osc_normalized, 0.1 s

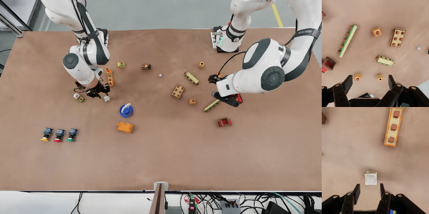R 442 -364 75, 1 0 -100, -40 92 -1, 46. L 456 307 239, -43 -11 -90, -33 -91 27, 78. Camera 826 28 928, -33 -2 -94, 0 100 -2

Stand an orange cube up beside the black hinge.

[0.000, 0.000, 0.000, 0.000, 0.000, 0.000, -0.03, -0.038, -0.012, -0.042, 0.057, 0.053, -0.007, -0.74]
